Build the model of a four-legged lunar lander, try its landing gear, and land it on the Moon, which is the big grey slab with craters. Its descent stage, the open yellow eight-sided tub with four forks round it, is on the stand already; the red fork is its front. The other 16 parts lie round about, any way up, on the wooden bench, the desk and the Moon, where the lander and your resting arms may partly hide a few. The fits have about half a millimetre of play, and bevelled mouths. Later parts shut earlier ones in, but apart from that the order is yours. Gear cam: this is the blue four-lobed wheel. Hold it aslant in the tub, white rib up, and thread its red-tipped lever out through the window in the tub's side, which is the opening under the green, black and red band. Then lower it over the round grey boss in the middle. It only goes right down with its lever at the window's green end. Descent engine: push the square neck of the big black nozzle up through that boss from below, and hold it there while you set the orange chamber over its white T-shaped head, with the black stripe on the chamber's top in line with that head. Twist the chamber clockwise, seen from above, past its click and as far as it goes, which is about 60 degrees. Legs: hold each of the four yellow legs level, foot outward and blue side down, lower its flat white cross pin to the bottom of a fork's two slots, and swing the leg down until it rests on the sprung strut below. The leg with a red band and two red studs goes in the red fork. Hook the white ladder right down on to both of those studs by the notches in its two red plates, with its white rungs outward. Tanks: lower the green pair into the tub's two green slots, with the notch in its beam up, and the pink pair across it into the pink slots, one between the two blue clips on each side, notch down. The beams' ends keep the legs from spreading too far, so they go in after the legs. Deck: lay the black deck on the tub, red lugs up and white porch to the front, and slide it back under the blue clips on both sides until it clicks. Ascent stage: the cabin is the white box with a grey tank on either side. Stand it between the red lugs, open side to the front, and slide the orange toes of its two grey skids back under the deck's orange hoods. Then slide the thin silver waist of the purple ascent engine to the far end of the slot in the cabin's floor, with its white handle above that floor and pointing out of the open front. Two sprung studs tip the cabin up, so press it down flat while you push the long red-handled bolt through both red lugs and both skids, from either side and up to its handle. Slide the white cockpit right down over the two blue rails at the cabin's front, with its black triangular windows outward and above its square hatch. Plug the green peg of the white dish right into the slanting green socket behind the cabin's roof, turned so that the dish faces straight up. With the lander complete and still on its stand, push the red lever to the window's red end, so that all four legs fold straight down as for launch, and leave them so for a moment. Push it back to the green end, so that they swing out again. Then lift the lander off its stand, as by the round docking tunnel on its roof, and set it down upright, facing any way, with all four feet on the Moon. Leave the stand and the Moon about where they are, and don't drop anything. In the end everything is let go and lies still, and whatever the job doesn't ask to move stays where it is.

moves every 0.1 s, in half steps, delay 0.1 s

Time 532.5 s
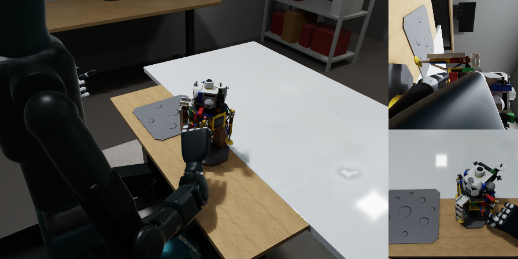C536 R498646455480504598502400505012e471652354 L408619504576435504538549578069e325635438

R513500489500482500494e569456493
R515500489496484494494
R510498495496492496494
R506498498e516488499
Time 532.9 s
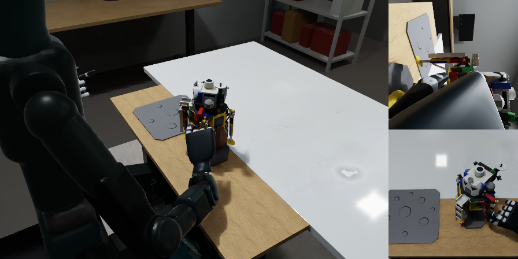C536 R499646454471504596502400505012e480647353 L408619504576435504538549578069e325635438

R504500498
R504500498
R504500498
hold
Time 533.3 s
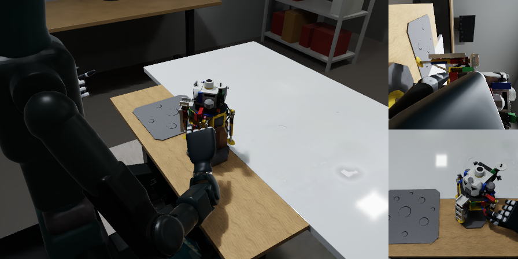C536 R499646454470505595501400505012e481646353 L408619504576435504538549578069e325635438

hold
R498500500500506500526
R496500504500510500526
R498500502500508500513
R492504501500502502505
R494502502
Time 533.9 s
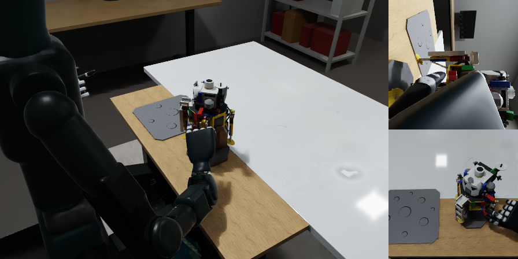C536 R500646454474505597501400505024e480646352 L408619504576435504538549578069e325635438

R496500502
R496500502e504496498
R496500502
R496500502
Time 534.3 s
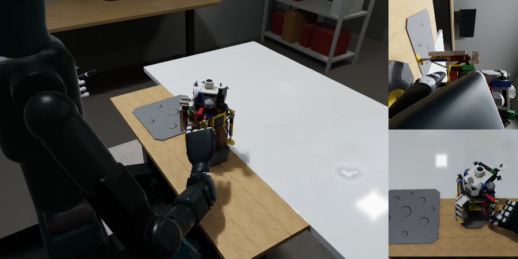C536 R499646454475505597502400505024e480646352 L408619504576435504538549578069e325635438

hold
hold
hold
hold
